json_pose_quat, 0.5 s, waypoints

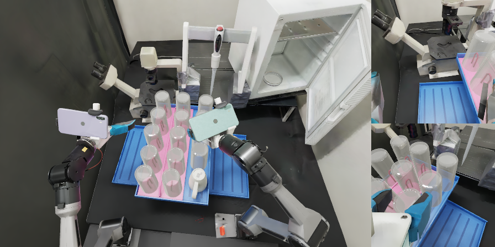R 304 -83 317, 74 30 -61, 36 -93 -1, 70. L 356 246 337, 87 -20 -44, -22 -98 0, 116. Camera -124 -20 993, 56 -1 -83, -4 -100 -1
{"right": {"position": [0.304, -0.083, 0.317], "rotation": [0.088, -0.882, -0.162, -0.434], "gripper": 0.070}, "left": {"position": [0.356, 0.246, 0.337], "rotation": [0.059, 0.845, -0.091, 0.523], "gripper": 0.116}}

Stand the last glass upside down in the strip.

{"right": {"position": [0.284, -0.113, 0.350], "rotation": [0.104, -0.882, -0.143, -0.437], "gripper": 0.071}}
